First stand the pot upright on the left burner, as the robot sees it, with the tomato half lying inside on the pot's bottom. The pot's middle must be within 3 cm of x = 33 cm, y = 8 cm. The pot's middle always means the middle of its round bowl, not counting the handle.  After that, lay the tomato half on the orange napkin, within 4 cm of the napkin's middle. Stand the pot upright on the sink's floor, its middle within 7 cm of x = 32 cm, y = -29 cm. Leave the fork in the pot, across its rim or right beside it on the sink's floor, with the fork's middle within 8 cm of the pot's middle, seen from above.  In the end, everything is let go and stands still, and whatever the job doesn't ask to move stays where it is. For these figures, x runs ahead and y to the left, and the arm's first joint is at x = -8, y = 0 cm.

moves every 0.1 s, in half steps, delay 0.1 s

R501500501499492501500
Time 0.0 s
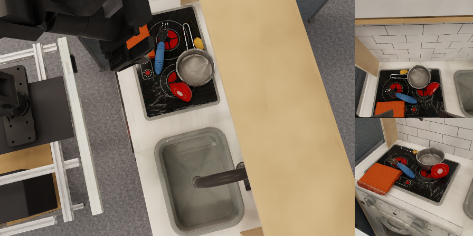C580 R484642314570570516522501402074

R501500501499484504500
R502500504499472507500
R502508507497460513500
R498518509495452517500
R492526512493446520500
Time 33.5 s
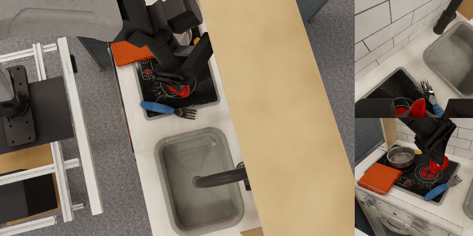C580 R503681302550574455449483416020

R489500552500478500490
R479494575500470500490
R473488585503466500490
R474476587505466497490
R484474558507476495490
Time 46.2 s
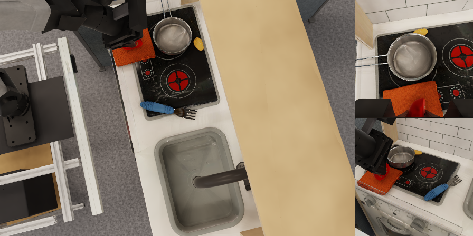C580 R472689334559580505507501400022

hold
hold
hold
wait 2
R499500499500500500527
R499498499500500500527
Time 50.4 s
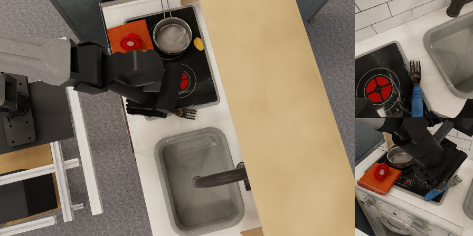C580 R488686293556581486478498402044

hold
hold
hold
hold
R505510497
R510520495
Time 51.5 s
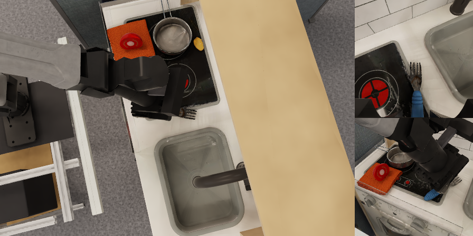C580 R490690292556581487479499402044

R501520499
R500520500
R499514499
R499508499
R497504500
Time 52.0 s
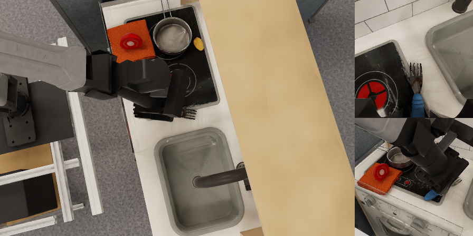C580 R491693292557581487479499402044

R494504500
R494506500
R493506499
R494504500
R496502499
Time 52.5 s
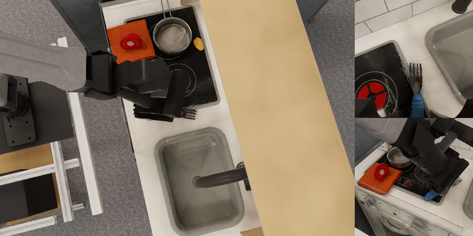C580 R491693292557581487479499402044

hold
hold
R500500500500500500460
R500500500500500500460
R500500500500500500469
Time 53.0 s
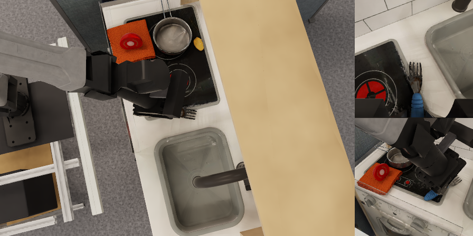C580 R491693292557581487479499402018

R500500500500500500482
R500500500500500500482
R500500500500500500482
R500488500
R500478500
R500460500
R499444499
R503446500
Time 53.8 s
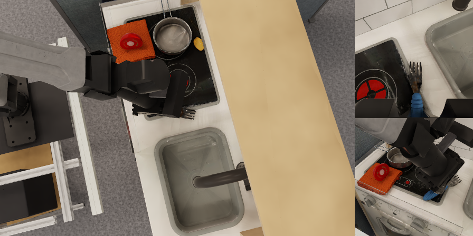C580 R489692292555583487479499402018

R508454499
R507470501
R506480500
R507478501
R510476501
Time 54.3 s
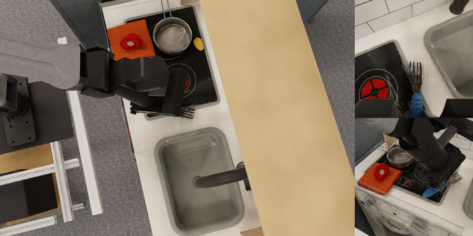C580 R489689292555583487479499402018

R510478501
R508482499
R506490500
hold
hold
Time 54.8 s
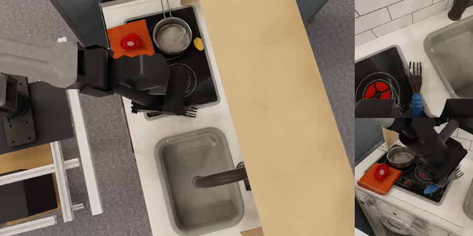C580 R491686292557581487479499402018

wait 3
R502490528
R505478555500498500490
R505476561
R504472571
R501472565499506501490
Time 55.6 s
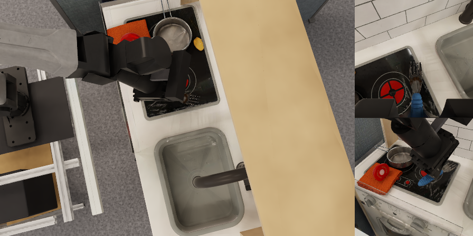C580 R492682301558581490483500401018

R499470571499510501490
R498480554499510501490
R495490554499508504490
R489500557496506507490
R491500570495502509490
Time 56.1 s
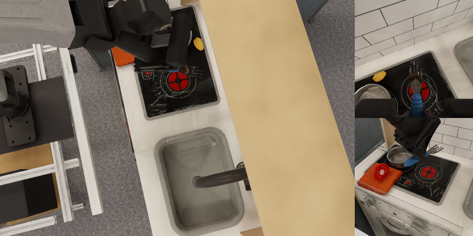C580 R494675315559580491483501401018

R492504560496500507490
R491510559495500506490
R489518560495498506490
R491520570495496506490
R494518558496496504490
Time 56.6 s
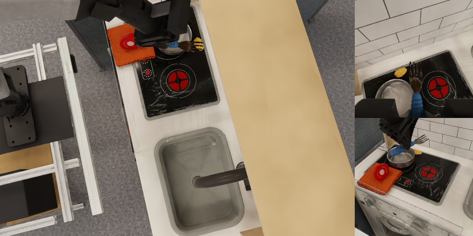C580 R493673330559581494490500401018

R496530544
R497542527495504503490
R499550526495504503490
R502548525
R504536525
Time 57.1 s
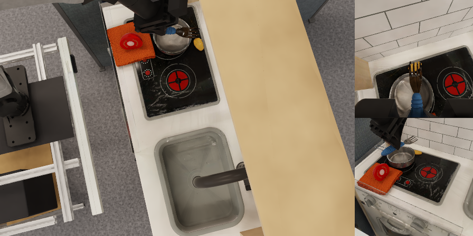C580 R492678337557582494492499400018

R507532517
R506534511
R506536508
R502540507
R498544506
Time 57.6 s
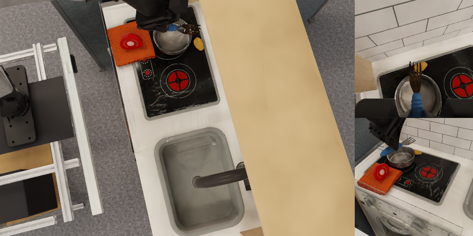C580 R493680340558581495492500400018

R496546504
R493542502
R494536500
R493530499
R493530499
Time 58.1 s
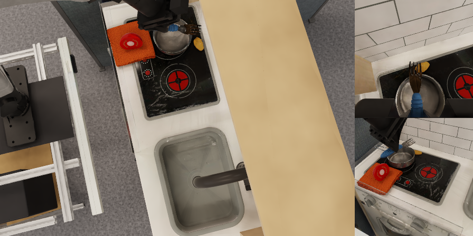C580 R494681340558581495492500400018

R493530499
R493530499
R491526498
R494516498
R499506499
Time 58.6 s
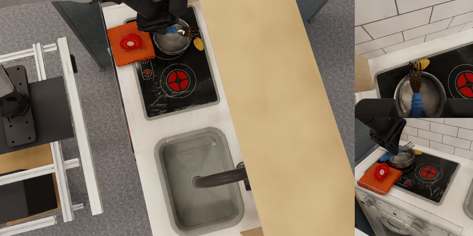C580 R492685340558581493491498400018

R501500499
hold
hold
R500500500500498500520
R500498500500498500520
R494480500500498500520
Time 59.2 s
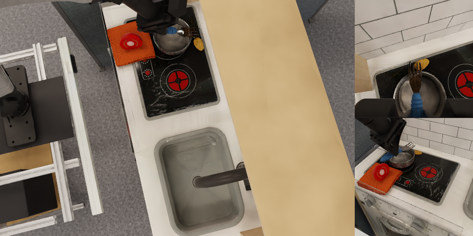C580 R493685340558581493490498400037

R489462501
R483426495500490500500
R480390493500482497500
R504402474504474493494
R527438457505468491494
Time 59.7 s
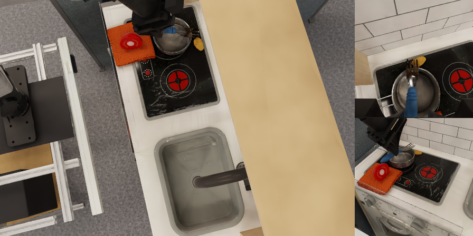C580 R490676339559581495496497400035

R524480457503472497500
R523516459500476503500
R516524479502476507500
R521522492503478505500
R521524494503482508500
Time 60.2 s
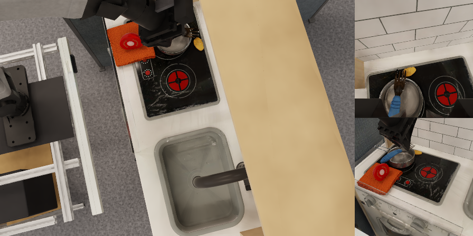C580 R495677330558581502506498400033

R515518492502486507500
R515510495503486503500
R517502502504488501500
R519502503506488500500
R517506502504490501500
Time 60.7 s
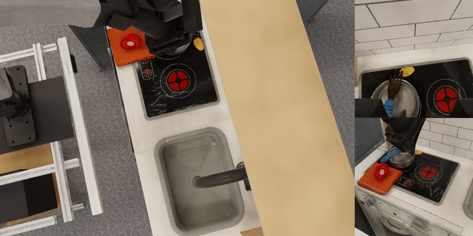C580 R497682328555584503510497401033

R517504502503490500500
R518502500504490498500
R516498503504492498500
R513494503504494498500
R512492505504494498500
